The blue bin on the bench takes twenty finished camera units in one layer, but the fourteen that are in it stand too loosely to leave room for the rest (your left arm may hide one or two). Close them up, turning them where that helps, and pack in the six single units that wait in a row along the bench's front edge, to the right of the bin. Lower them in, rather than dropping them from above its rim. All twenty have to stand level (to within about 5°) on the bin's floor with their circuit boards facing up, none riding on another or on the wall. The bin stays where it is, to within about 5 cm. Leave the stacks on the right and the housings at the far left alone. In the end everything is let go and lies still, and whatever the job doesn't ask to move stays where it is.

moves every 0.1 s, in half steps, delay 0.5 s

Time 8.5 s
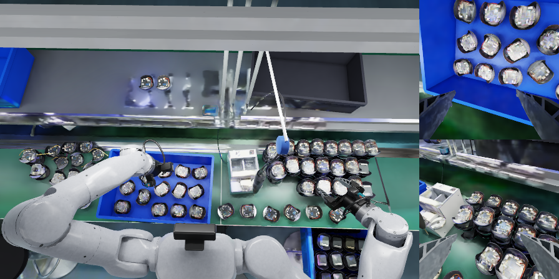C569 R614746294463560571589502545082e592698187 L446759311521598508402521495083e402644256

L497502497
hold
hold
hold
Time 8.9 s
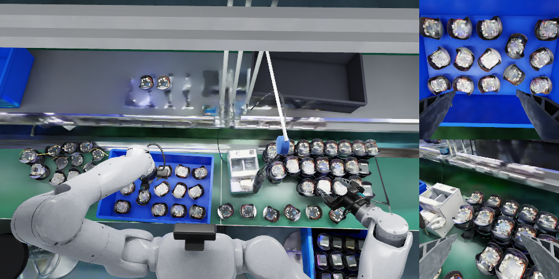C569 R614746294463560571589502545082e592698187 L438760306502600501400502506083e410640257

L495504498498492501500
L490508498500482500500
L480514499500470500500
L474518495498464501500
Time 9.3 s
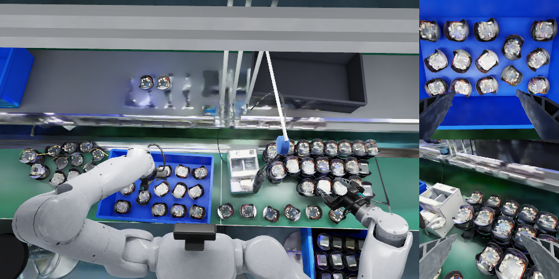C569 R614746294463560571589502545082e592698187 L437761306500600500400500507083e411640257

L471520497499460503500
L471520497501460502500
L470522495498460501500
L471522493498460501500
L472520496499460503500
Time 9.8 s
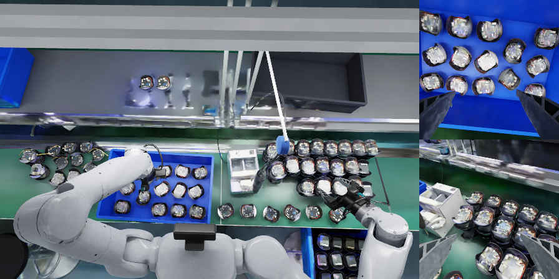C569 R614746294463560571589502545082e592698187 L435762305501600500400501492083e412639258

L472520496498460501500
L472520496500460500500
L471520497500460500500
L472520494498460501500
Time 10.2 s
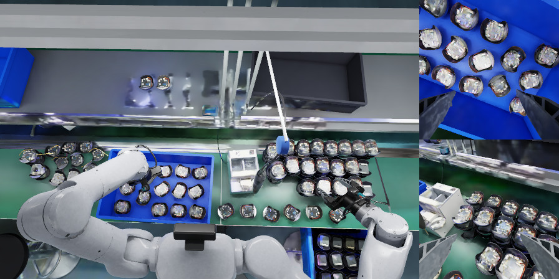C569 R614746294463560571589502545082e592698187 L430766305501600500407501463083e413639260

L472520494498460501500
L472520496500460500500
L472522496500458500500
L474522495500460500500
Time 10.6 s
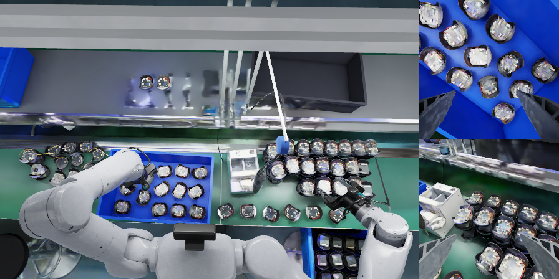C569 R614746294463560571589502545082e592698187 L425770305500600501422501438083e413640262

L474520495500460500500
L474520495499460498500
L473520498499460498500
L478518498500458500500
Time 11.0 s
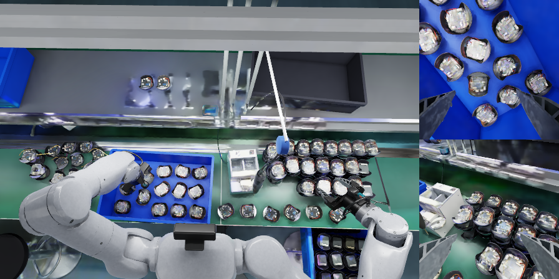C569 R614746294463560571589502545082e592698187 L419774304500600501443500418083e411642264

L482516499500458500500
L486514497500460500500
L484512498500460500500
L486512497499460498500
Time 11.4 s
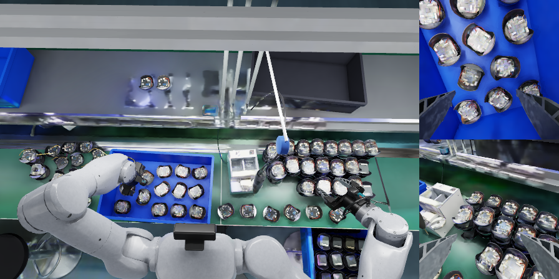C569 R614746294463560571589502545082e592698187 L414778303500600501469501405083e408645266

L485512500499460498500
L487512499500460500500
L487512499500460500500
L472530496498464501500
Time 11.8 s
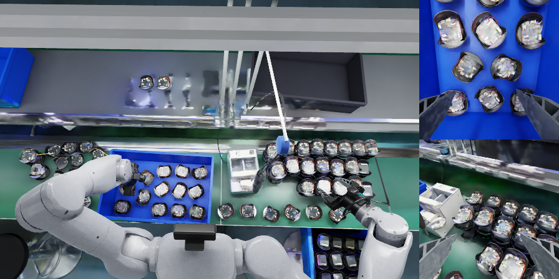C569 R614746294463560571589502545082e592698187 L411781303500600501499501400083e405647267

L455546497500468500500
L468534496499482498500
L474530495497484499500
L474534500500482500500
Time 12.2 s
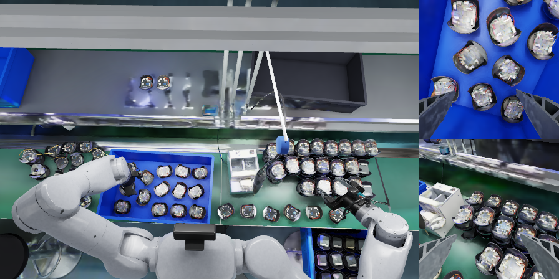C569 R614746294463560571589502545082e592698187 L408783302500600501528501404083e401649267

L472538496500480500500
L483524496498488501500
L487520499498490501500
L488520503500488500500
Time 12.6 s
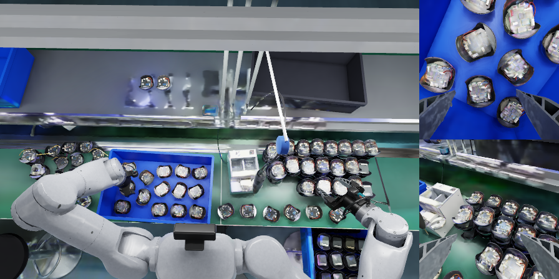C569 R614746294463560571589502545082e592698187 L402789302500600501545500411083e396654268

L489520500500488500500
L491516499500492500500
L494514500499492498500
L492512501499492498500
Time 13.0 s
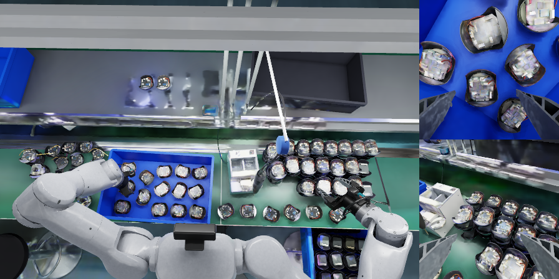C569 R614746294463560571589502545082e592698187 L397795302500600500554500416083e393659270

L492512501500492500500
L494514500500492500500
L496510502
L498504501
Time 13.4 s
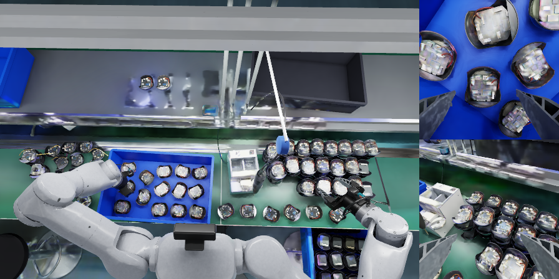C569 R614746294463560571589502545082e592698187 L395798302500600500560500420083e391662271

hold
hold
hold
R503506492500492494500 L500512500500510500500
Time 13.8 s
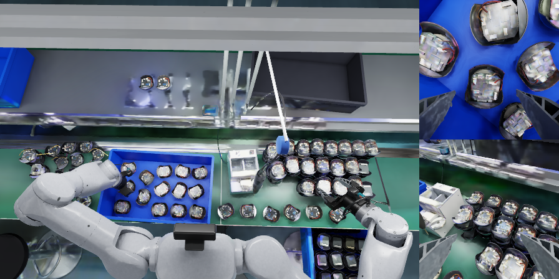C569 R614746294463560571589502545082e592698187 L394800302500600500564500423083e390664271

R507512486498484490500 L498524501500522500500
R510512487497486493500 L500524500500518500500
R510512487498484490500 L502520499500506500500
R510516483498478486500 L503520501
R512516482496476484500 L502526499
R512516482497478486500 L500530500
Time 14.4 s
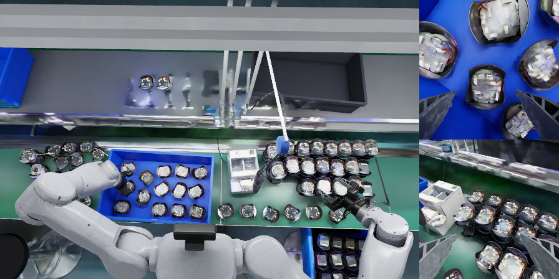C569 R614747293462561570587499549082e592698188 L393802302500600500560500420083e389665272

R509510490499488492500 L500520500
R510512487498486490500 L502516499
R509516481497480486500e509482518 L501518502
R512518482497478486500e511478521 L500514500499502498468
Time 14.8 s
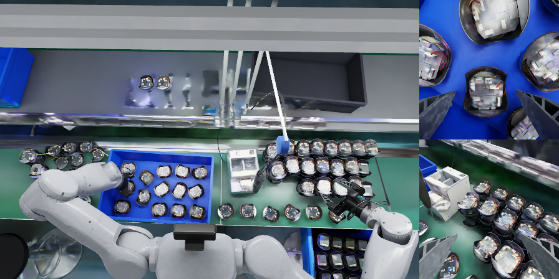C569 R616750289458565563579493560082e594697190 L393806302499600500556501417083e389668275

R512520478494476485500 L500506500499502498468
R512520478496476484500 L503500501500500500480
R512518482498476486500 L503500501500500500486
R512518482497476486500 L502500499500538500486
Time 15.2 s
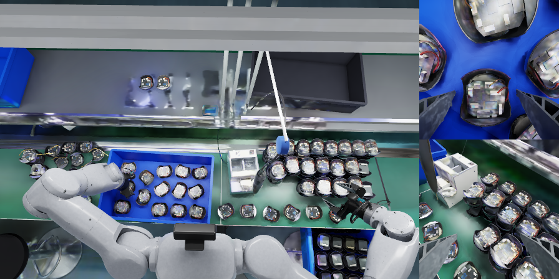C569 R618752286456570557570488570082e596697193 L393810302499600500556501417083e388672277

R511518480496478484500e508476518 L502500499500576500486
R511516480496478484500e505470517 L498500494498590501490
R513520473494476485500 L497500493498590501490
R511518480495480489500 L495500487498550501490
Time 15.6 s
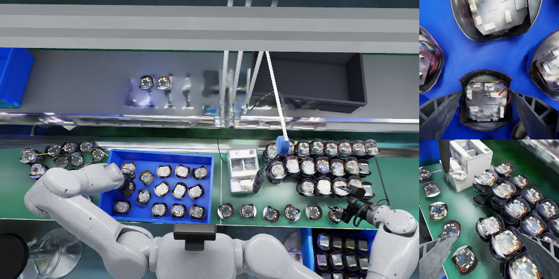C569 R620756282455576547556482581082e598694196 L393811302500600500556500417065e389673278

R509512490499486492500 L495500483498512501490
R508512488498484490500e501478513 L493498477
R509516481497478486500e502472514 L492496475
R513522473493476483500 L494496474
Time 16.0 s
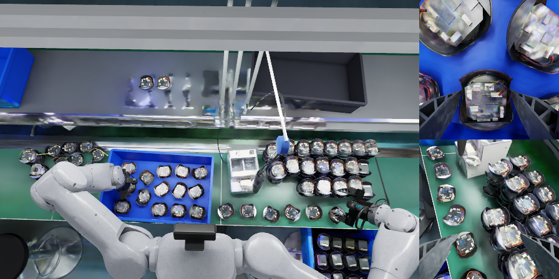C569 R622759278456581538539479590082e599691199 L394811303501600501506501400065e393671281

R512520478496474484500 L496498476
R511518485498474484500 L496498476
R510520487498474484500 L495498472
R508520488498472484500e501492508 L497500482
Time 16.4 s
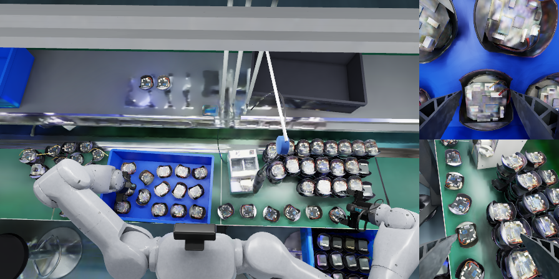C569 R624762275458585532525477594082e599689201 L392811299500600500492500400065e395670283

R510520487498472484500e501492508 L498500494
R509522485495478489500 L501498513
R509520490496484491500 L504498524
R511522491498484490500 L505500533
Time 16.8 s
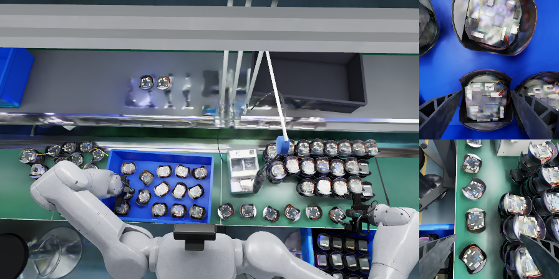C569 R628766270465591521505479598082e600688202 L392811294500600500492500400065e394669281

R507516495500488494500 L504500524
R506518498500490496500 L505500522
R510522498500488494500 L506500526
R512524497500488494500 L506500530
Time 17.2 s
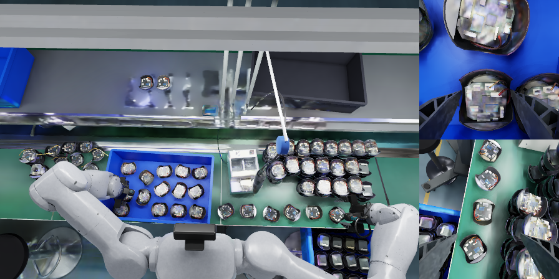C569 R630770267471595514486482597082e600687203 L392811294500600500492500400065e394669281

R514524497500488494500 L506500530
R514526497500488494500 L506500530
R512524497500490494500 L506500530
R511524500500490494500 L499500529
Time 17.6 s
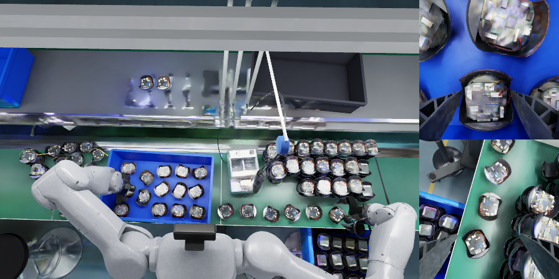C569 R632774266476596511476483596082e600689203 L393811299500600500492500400065e395670282

R513524501500488494500 L494500528
R512526504500488494500 L492500527
R512526504500488494500 L493500529
R512526504498488494500 L491500530
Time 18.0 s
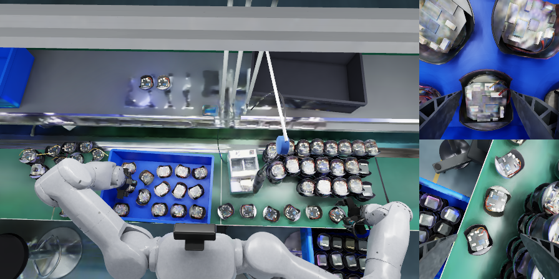C569 R635779264480598508467486593082e601691204 L394811304500600500492500400065e396671284

R514526497496490495500 L492500527
R513526495497490493500 L496500517
R513526495497488493500 L499500507
R511526500498488494500 L503500501
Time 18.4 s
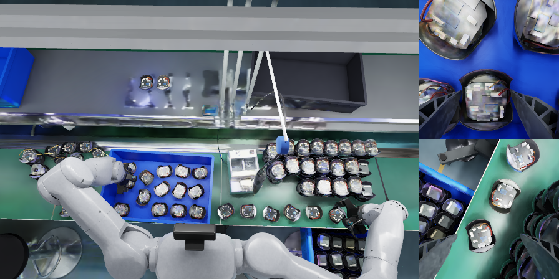C569 R638784264484599506459488591082e602693205 L393811310500600500492500400065e396672285

R512526504500488494500 L506500500
R513526501500488494500 L506500500500500500514
R513526501500490494500 L504500500500500500505
R512526504499490492500
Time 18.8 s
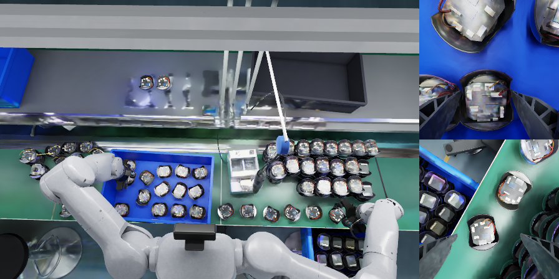C569 R641789264489599503452492587082e603693208 L391811314500600500492500400065e397673286

R512526504499488492500e507494521 L501488502
R512526502500488494500e505492524 L500476500
R514528492495488493500 L498470501
R508516494497494497500 L503470501501498502500
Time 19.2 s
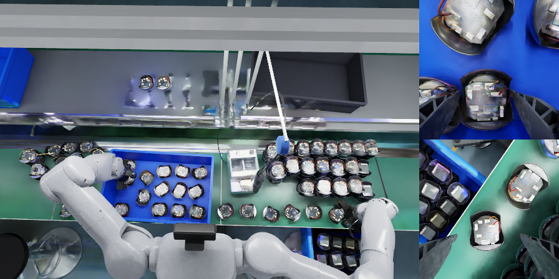C569 R644795264494600502444495583082e604695210 L392811313500600500492500400070e397673286

R500506500 L506470500500496500500
L508468499
L504476498500498500500
L514488497500492500508
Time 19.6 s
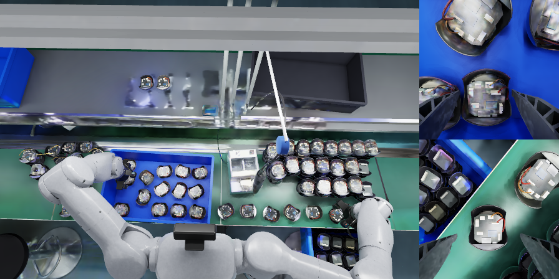C569 R647799264499600501437499578082e605695213 L392808313500600500492500400070e397671285

Re502486510 L522496491501486502508
Re501484513 L531498492500488500506
R502502495 L532496493500488500500
L530496494502486499500
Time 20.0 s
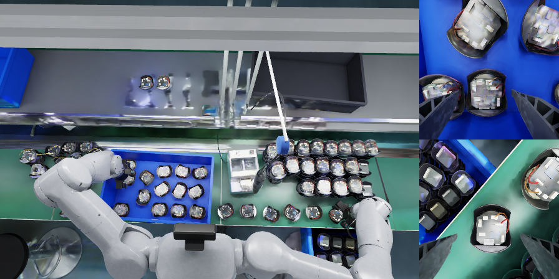C569 R647801264500600500436500577082e605695214 L394803313500600500494500400070e398667283

L528498495502488499500
L527498493500488500500
L529498492499488498500
L527496493499490498500
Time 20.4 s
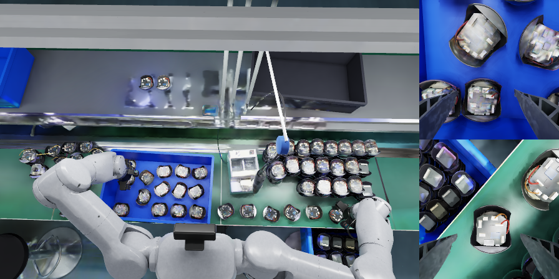C569 R647801264500600500436500577082e605693215 L398802311500600500503500400078e398665282

Re500488511 L526496496502488499500
Re500486511 L528498495502488499500
R501502493 L531498492500488500500
L531498492500486500500
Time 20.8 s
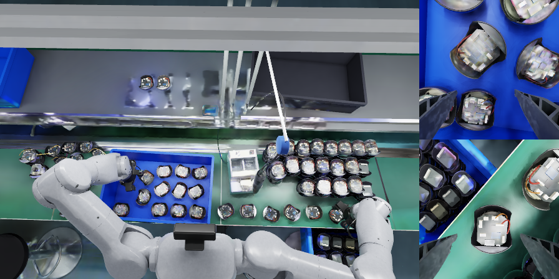C569 R647801264500600500436500577082e605693216 L403802310499600500512500401078e398665282

L531498492499486498500
L524498495499490498500
L524500495500490500500
L527500491500488500500
